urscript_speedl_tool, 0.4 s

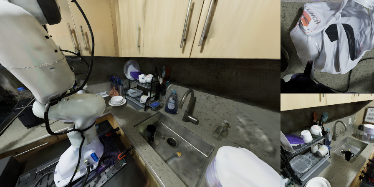R -611 278 624, -6 100 1, -77 -4 -64, 83. Camera 579, 1 41 91, 100 -2 0

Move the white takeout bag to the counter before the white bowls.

speedl(in_tool([-0.007, 0.020, 0.008, -0.01, 0.03, 0.01]), a=5)
rq_move(1)
